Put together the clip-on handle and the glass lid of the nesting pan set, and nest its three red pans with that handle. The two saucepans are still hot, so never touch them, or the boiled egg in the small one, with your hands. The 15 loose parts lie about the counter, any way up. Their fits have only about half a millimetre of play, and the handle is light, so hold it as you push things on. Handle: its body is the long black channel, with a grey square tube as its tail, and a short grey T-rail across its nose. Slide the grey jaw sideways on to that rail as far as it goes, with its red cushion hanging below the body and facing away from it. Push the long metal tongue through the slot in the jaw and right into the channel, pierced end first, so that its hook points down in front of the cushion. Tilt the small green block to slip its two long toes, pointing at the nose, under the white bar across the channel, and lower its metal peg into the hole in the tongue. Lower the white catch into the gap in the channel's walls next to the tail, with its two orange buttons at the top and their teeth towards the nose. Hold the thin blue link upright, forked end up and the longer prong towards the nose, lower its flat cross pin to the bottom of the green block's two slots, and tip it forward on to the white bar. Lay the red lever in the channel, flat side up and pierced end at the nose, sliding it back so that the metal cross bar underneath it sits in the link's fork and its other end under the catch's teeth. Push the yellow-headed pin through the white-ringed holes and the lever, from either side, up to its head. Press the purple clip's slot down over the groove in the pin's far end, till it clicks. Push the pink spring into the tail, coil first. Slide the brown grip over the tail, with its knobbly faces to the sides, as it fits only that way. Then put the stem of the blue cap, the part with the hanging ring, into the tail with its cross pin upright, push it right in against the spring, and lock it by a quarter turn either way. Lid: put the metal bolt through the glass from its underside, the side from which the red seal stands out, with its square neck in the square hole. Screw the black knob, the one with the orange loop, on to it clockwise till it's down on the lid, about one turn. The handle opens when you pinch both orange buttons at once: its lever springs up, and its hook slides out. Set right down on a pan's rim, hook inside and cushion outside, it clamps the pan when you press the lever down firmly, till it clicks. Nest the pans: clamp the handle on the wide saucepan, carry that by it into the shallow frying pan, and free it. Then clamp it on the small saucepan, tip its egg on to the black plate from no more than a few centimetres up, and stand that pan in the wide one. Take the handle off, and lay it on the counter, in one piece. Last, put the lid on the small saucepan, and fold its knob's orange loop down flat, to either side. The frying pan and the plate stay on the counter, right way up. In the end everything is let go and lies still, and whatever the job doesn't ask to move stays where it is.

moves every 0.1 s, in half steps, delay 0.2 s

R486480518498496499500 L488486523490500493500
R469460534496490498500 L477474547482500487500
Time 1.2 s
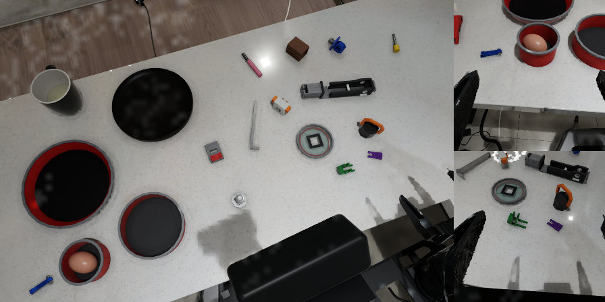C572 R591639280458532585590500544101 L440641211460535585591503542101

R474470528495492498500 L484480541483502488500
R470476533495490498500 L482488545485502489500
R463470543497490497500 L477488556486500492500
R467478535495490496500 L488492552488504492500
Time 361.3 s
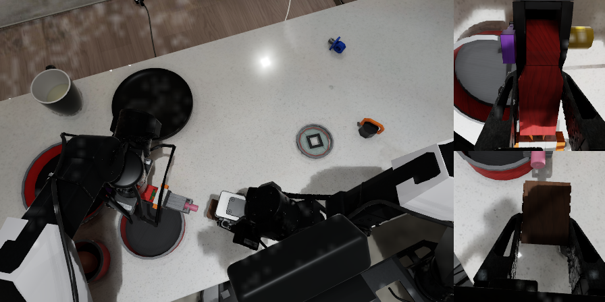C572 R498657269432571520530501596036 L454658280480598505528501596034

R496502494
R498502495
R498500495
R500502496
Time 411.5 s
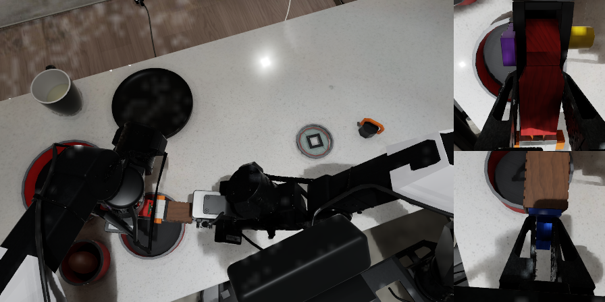C572 R487650267425566505508502600012 L454649270475597500508502600034

R475472506501502513490 L525502503501502492490
R475472506501502513490 L525502503501502492490
R475470506501502513490 L525502503501502492490
R475470506501502513490 L525502503501504492490
R478468505502502521490 L525502503501504492490
R480466506501504527490 L524502504501502492490
R481466509498500519490 L526502505501502492490
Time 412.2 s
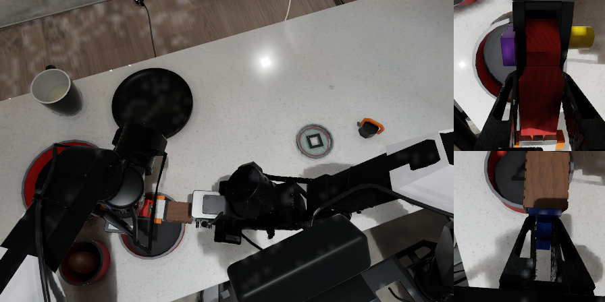C572 R487650267424565505508502600012 L454649270475597500507502600034

R479468513493496510490 L525502503501504492490
R481470513499494508490 L525502503502502490490
R482472511507492514490 L524502504501502492490
R480472506511494520490 L525502503500504491490
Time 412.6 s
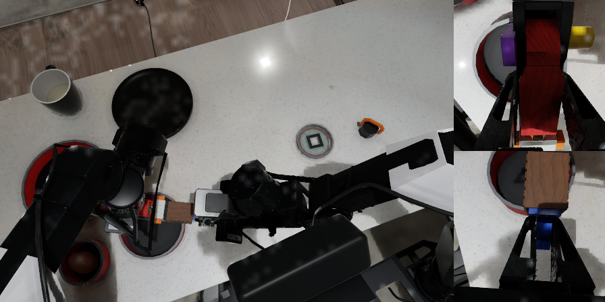C572 R487650268423564502506504600012 L454649270475597501507501600034

R480474504509498524490 L524504500500504491490
R481474503501506522490 L523502502500504491490
R481474503495510520490 L525502503500504491490
R480470504497506512490 L523504502500504491490
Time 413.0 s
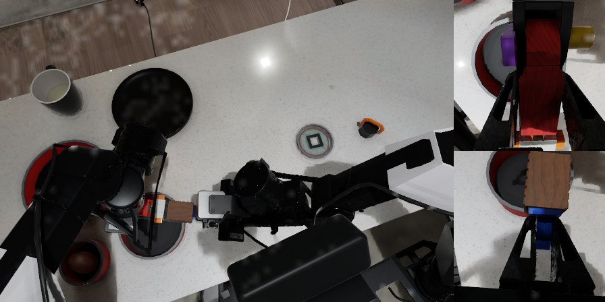C572 R487650268419559503505501600012 L454649270475597501507501600034

R480468504499500506490 L523504502499504493490
R480466504501500507490 L523504502499504493490
R480468504502500510490 L523504502499504493490
R479470504501500512490 L523504502500502491490
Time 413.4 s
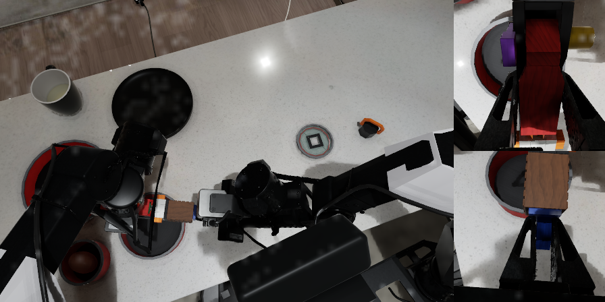C572 R487650268421561504506502600012 L454649270475597501507501600034

R480470504501500513490 L523504502500502491490
R480470504501500513490 L522504501501504494490
R479470504501500513490 L523504502501504494490
R479470504501500513490 L523504502501504492490
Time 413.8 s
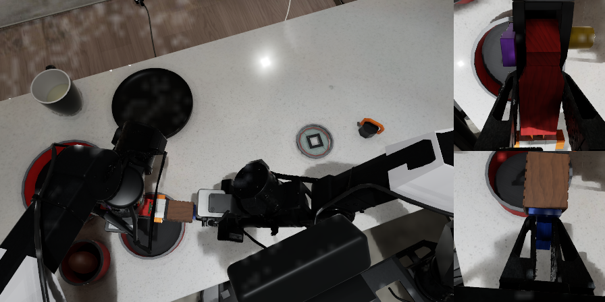C572 R487650268421561504506502600012 L454648270475597501507501600034

R480470504501500513490 L523502502501504492490
R480470504501500513490 L523502502501502492490
R481472503500508515490 L523502504499502493490
R481474503498516519490 L523504502499504493490
R480472504495508515490 L523504502499504493490
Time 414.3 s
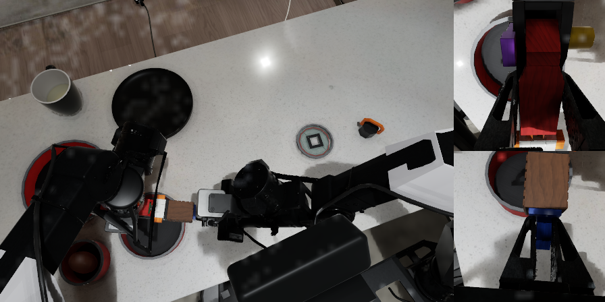C572 R487650268421561504507502600012 L454648270475597501507501600034

R478468510494498508490 L523506502499504493490
R480470511500492509490 L523506502499504493490
R479474513508492512490 L523504502501504492490
R478474510509496519490 L523504504501504492490
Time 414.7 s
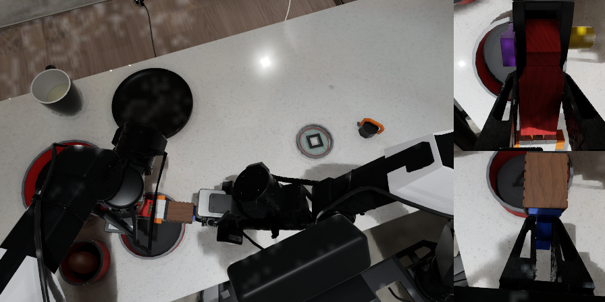C572 R487650268421561503507503600012 L454649270475597500507501600034

R478472505509500524490 L523502502501502492490
R477470503503506523490 L523502502500502491490
R477470503495510520490 L523504502499504493490
R477466503496506514490 L524506500499504493490
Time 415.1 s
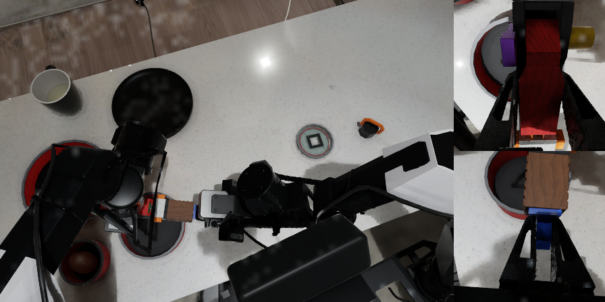C572 R487650268418558505506500600012 L454648270475597501507500600034

R477460507500502509490 L523506502500504491490
R476460509500500509490 L525504503500504491490
R476462509501500512490 L525502503501502492490
R477464507502502516490 L523504502500502491490
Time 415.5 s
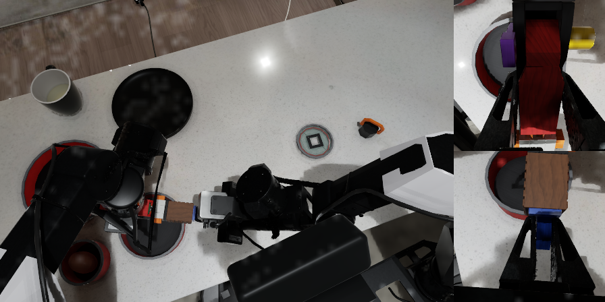C572 R487651268420560505507502600012 L454649270475597501508501600034

R477464507502502516490 L523504502500502491490
R477464507502502516490 L526504501500502491490
R477464507502502516490 L525504503500502491490
R477464507502502516490 L523504502500502491490
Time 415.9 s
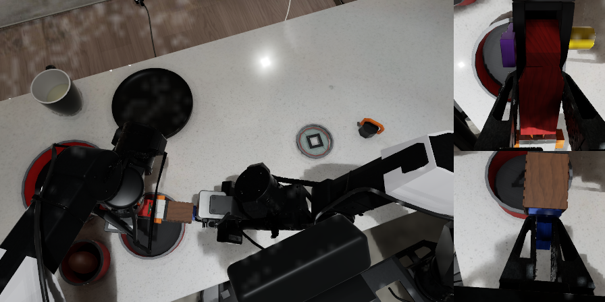C572 R487650268420560505507502600012 L454649270475597501507501600034

R477464507502502516490 L525504503500504491490
R478464510484500517490 L525504503500504491490
R479466513468500518490 L526504501500502491490
R479466517461500518490 L525506503501502492490
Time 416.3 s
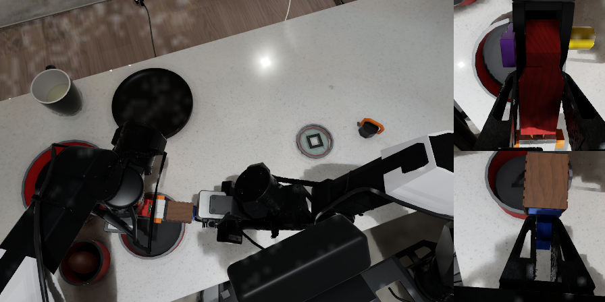C572 R486650267419559502507506600012 L454648270475597500508502600034

R479468517462500516490 L526506505501502492490
R477468516462498516490 L525504507502502490490
R477468516462500516490 L524504504501502492490
R477468518462500516490 L524504504501502492490
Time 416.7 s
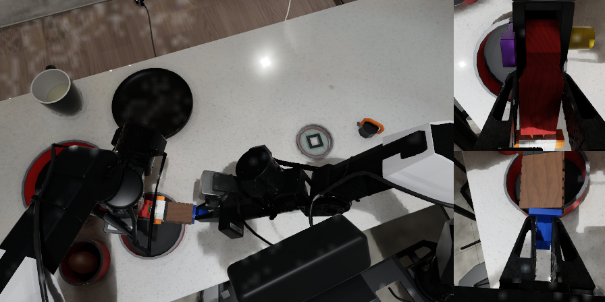C572 R487650267418555484505535594012 L454648269475597500508502600034

R476468520461500518490 L524504504501502492490
R478470521463502519490 L525504507501502492490
R478470521466502518490 L525504507501502492490
R478472521467502516490 L525506507502502490490
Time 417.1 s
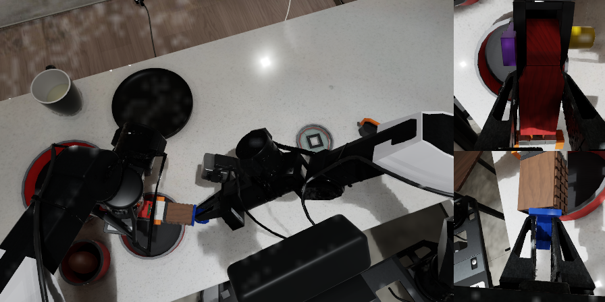C572 R486650267418546466502562579012 L454648269475597500508502600034

R479474523465502515490 L527506508502502490490
R500500500500500500490 L527506508504502491490
R500500500500500500490 L527506508504500491490
R498492499493500501490 L524504504501502492490
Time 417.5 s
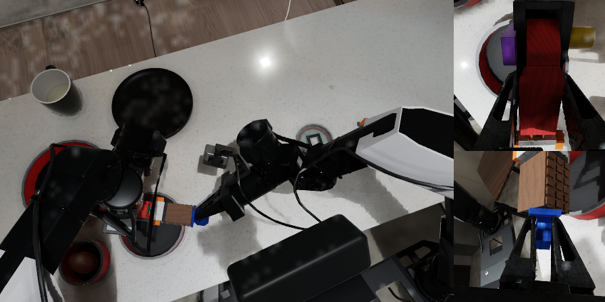C572 R486650267418537457500576565012 L454649270475597500508502600034

R496490505494500504490 L522502505502502495490
R495492506 L518502508503500493490
R498490505 L518502508503500493490
R498490504 L518502508502500495490
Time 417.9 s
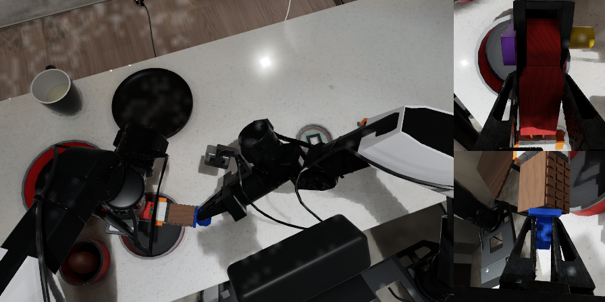C572 R487650266418537455501578563012 L455649269476597499508503600034

R500492504 L518500508502500495490
R499494506 L516500509504500495490
R500492504 L514500508504500495490
R498494505 L514502508504500495490
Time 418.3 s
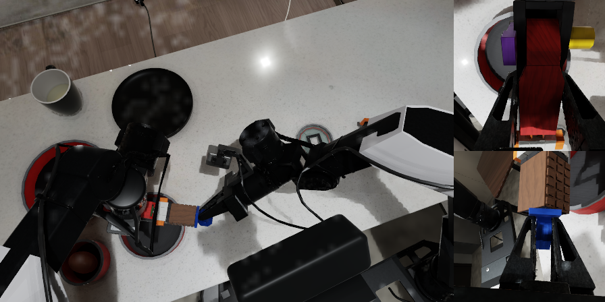C572 R488650266418537455501578563012 L456649269477597499509503600034

R498494505 L512500508
R494490504517504506490 L510500507
R489486504532504506490 L511500505
R488482503539504506490 L511500505
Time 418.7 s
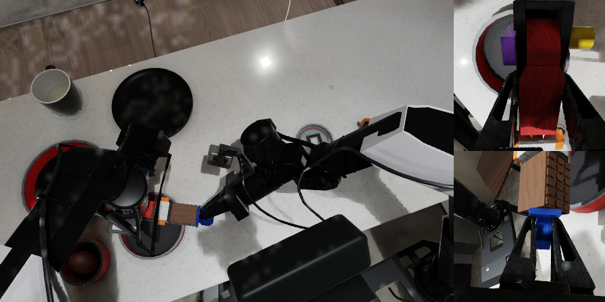C572 R489650266418538457501576565012 L456649270477597500509502600034

R486480502537504506490 L511500505
R485480504537506506490 L511498505
R485480504537506506490 L512498503
R484478506538504508490 L514498504502500495490
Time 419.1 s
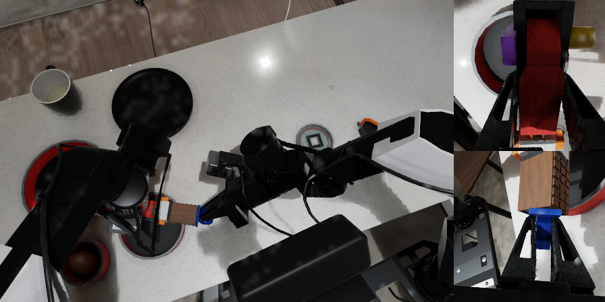C572 R488650266418549470503557582012 L456650270476597500509502600034

R481474507538504508490 L514500504501500494490
R481474507538506508490 L515500505501500494490
R480472506537506510490 L516500503501502494490
R480470506537504510490 L517502501501502494490
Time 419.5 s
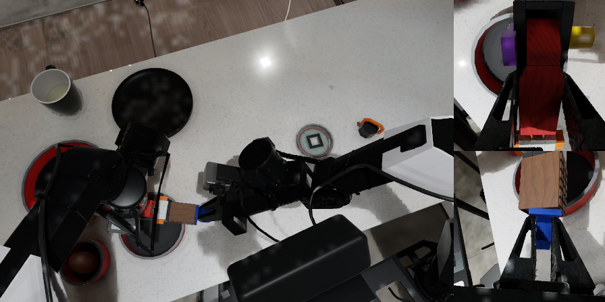C572 R488650267418556484505534594012 L455649270476597500508502600034

R477468507537504510490 L517502501501502494490
R475468506538504513490 L519502502501502492490
R473468506537504515490 L519502502501502492490
R476468505522504514490 L520502500499502493490
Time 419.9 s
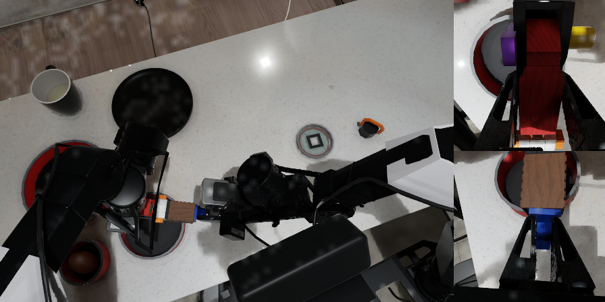C572 R487650268419559502507506600012 L455649271476597502507500600034

R477468503507502514490 L521504498497504492490
R480468506502502514490 L522506499497504492490
R479468508502502514490 L522506499499502493490
R479468508501502513490 L522506499499502493490
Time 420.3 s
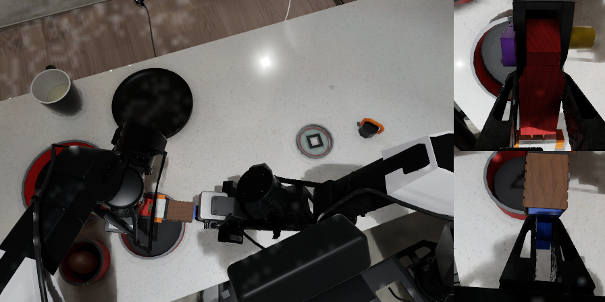C572 R487650268419559506507500600012 L454648270475597501507500600034

R480468506501502513490 L522506499499504493490
R479468508502502514490 L522504501499504493490
R479468508502502514490 L522504501499504493490
R477464507500506515490 L522504501499502493490
R477460507499510517490 L522506499499504493490
R476460509498506514490 L522506499499504493490
R476460514496500509490 L522506499499504493490
R477464512500494511490 L523504502500502491490
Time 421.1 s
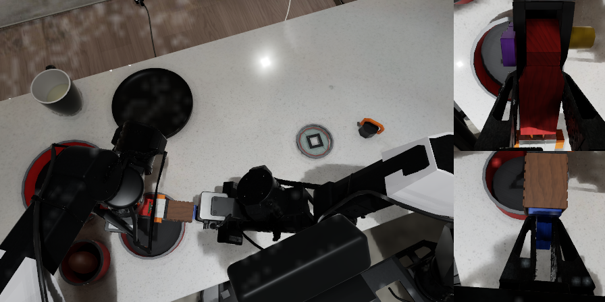C572 R487650268420559508510500600012 L454648270475597501507500600034

R476466514507492514490 L523504502500502491490
R475466511511496520490 L523504502500502491490
R475464506510500526490 L523504502500504491490
R475464506504506526490 L524504500500504491490
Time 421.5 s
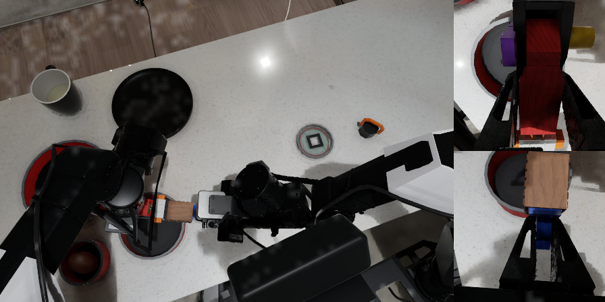C572 R487650268420560504505499600012 L454648270475597501507501600034

R478466505496510523490 L526506501500504491490
R475460506495506515490 L526504501500504491490
R473456506500502511490 L526504501500504491490
R474456508501500512490 L525504503500504491490
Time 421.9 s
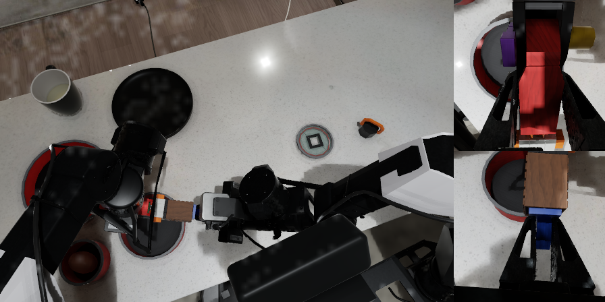C572 R486650268418557507507499600012 L454648270475597501507500600034

R474456508500502515490 L526504501500504491490
R474458508502502516490 L526504501500504491490
R474456508502502516490 L526504501500504491490
R474458508502502516490 L526504501500502491490
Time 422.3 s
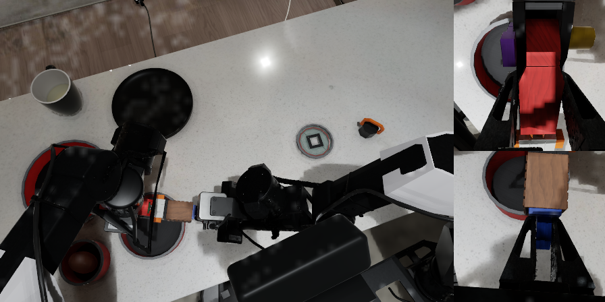C572 R486650268419559506507499600012 L454648270475597501507500600034

R474456508501502518490 L526504501500504491490
R474458508501502518490 L526504501500504491490
R474458508501502518490 L526504501500504491490
R477458507501506522490 L525504503500504491490
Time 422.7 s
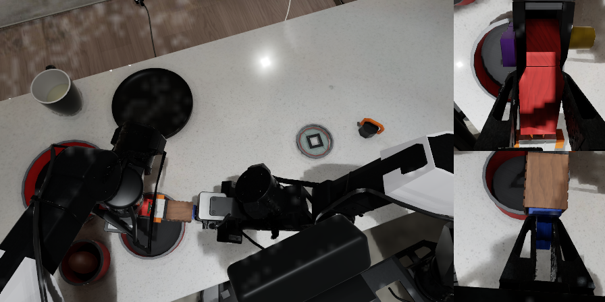C572 R486650268420559506507499600012 L454648270475597501507500600034

R478458505499510526490 L526504501500504491490
R476456509495506520490 L526506501500504491490
R477454512494498513490 L526506501500504491490
R476454514501494513490 L525504503500502491490
R478456514508492517490 L525504503500502491490
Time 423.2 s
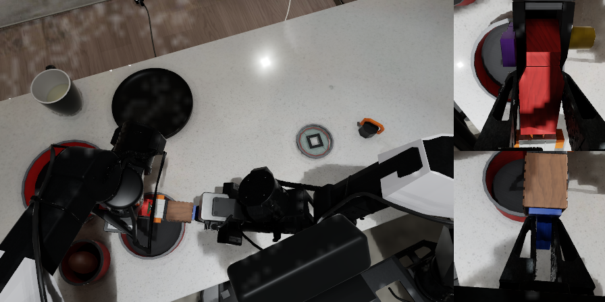C572 R486650268419558506508502600012 L454648270475597501508501600034

R478460510512496523490 L524506500499504493490
R477460507510500526490 L524506500499504493490
R476460505503506528490 L524506500499504493490
R476460505496510524490 L525506503500504491490
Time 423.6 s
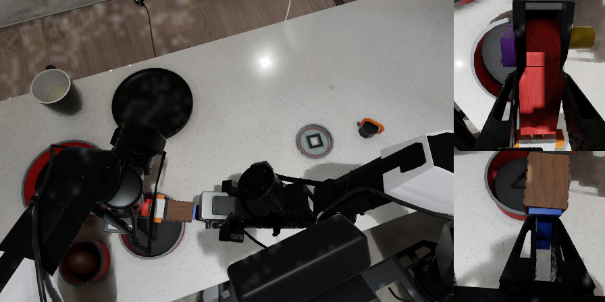C572 R487650268417556505505498600012 L454648270475597501506500600034

R476456505496506518490 L526506501500504491490
R477452507501500512490 L526504501500504491490
R476452509501500512490 L526504501500504491490
R476452509502502516490 L525504503500504491490
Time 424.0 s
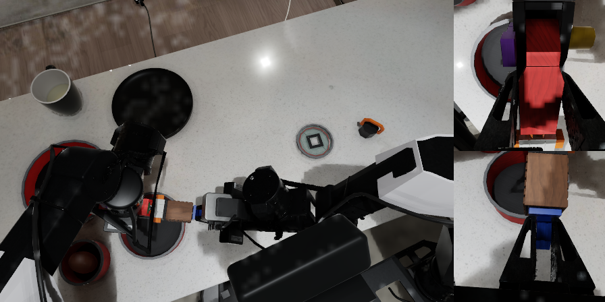C572 R486650268417555506507500600012 L454648270475597501507500600034

R476452509502502516490 L526504501500504491490
R476454509502502516490 L526506501500502491490
R476454509503502519490 L526506501497502492490
R477454507503502519490 L526506501499504493490
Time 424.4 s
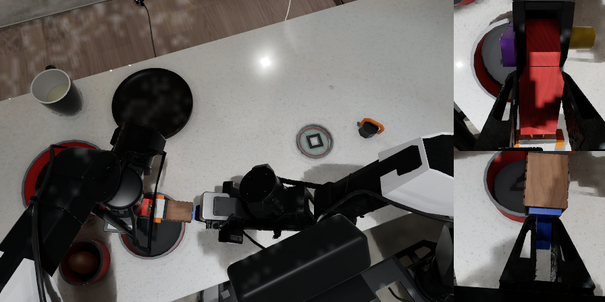C572 R486650268417556506507500600012 L454648270475597502507500600034

R477454507501502518490 L526508501497504492490
R477454507501502518490 L526506501500504491490
R477454507503502519490 L526506501500504491490
R477452507500504515490 L526506501500504491490
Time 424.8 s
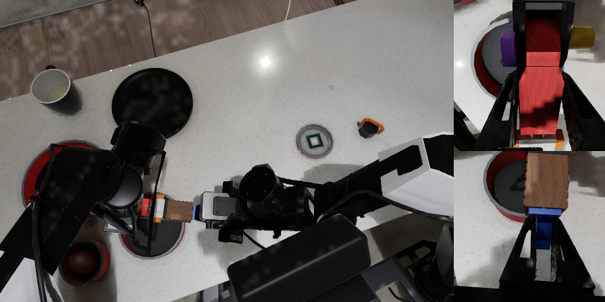C572 R486650268417556506507500600012 L454648270475597501507500600034

R477450507500508511490 L525506503500504491490
R476450509497502507490 L525506503500504491490
R475452513496496509490 L524506500499504493490
R475456513501494513490 L523506502499502493490
R475458513507492519490 L523506502499504493490
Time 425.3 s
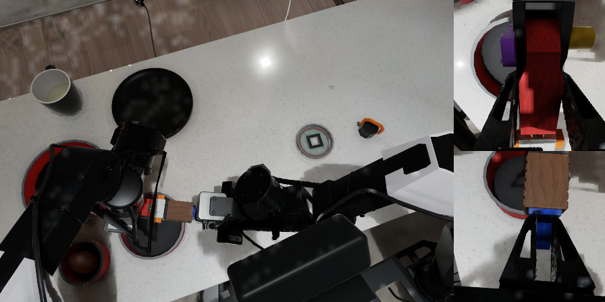C572 R487650268421561505507501600012 L454648270475597501507500600034

R473458507511494525490 L524506500499504493490
R473458506511500529490 L524506500499504493490
R473458506503506528490 L525506503499504493490
R474458504496510524490 L525506503500504491490
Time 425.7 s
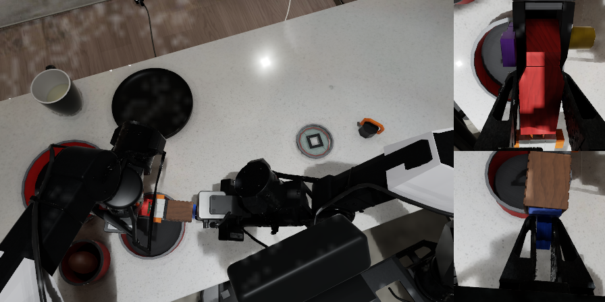C572 R486650268419558504503497600012 L454648270475597501506500600034

R473454506496506518490 L526508501497504492490
R473450507500500511490 L526508501498504490490
R473450507501500512490 L526508501498504490490
R473450507502502516490 L526506501500504491490
